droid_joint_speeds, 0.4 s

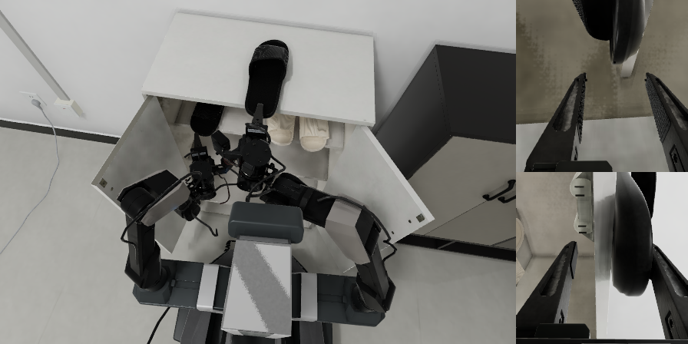R joints 65 119 -105 -20 -67 -96, 346 36 -2, 100 -3 0, 0 0 100, 53. L joints -34 110 -25 -84 52 90, 392 232 -214, 95 31 -5, -5 1 -100, 45. Camera -113 10 576, 46 3 -89, 9 -100 2

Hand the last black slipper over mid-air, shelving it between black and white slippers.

[0.00, 0.01, -0.06, 0.07, -0.01, 0.01, 1.00, 0.00, 0.00, -0.01, 0.00, 0.02, 0.00, 0.56]
